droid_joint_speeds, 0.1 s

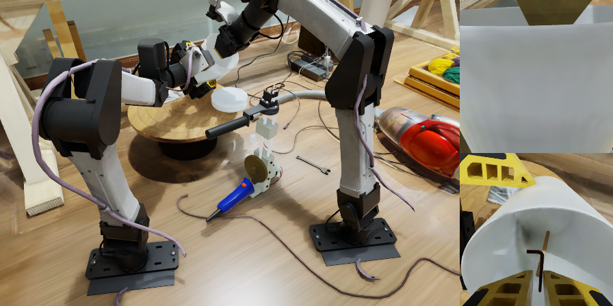R joints 31 111 128 -66 -9 -12, 404 11 311, 47 48 -74, 72 -70 0, 6. L joints -14 89 54 28 34 49, 429 64 263, 68 -73 -10, -57 -43 -71, 92. Camera -339 86 615, 74 -10 -67, -13 -99 0

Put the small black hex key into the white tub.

[0.00, 0.02, 0.02, -0.03, 0.00, 0.01, 0.97, 0.00, 0.00, 0.00, 0.00, 0.00, 0.00, 0.07]
